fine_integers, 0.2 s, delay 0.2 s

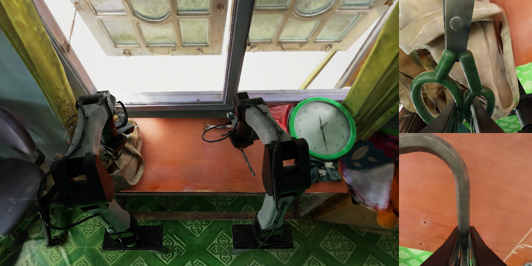R 319 -175 82, -3 0 -100, 31 -95 -1, 11. L 268 301 145, -16 14 -98, -45 -89 -5, 17. Camera -96 -20 894, 51 1 -86, -1 -100 -2
31870,-17504,8232,-31011,-4870,535,1093,26764,30133,14524,-29473,6887,2946,1657

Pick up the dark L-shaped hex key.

33070,-17558,9684,-30926,-1318,342,0,29261,24894,15038,-30009,4336,2112,0
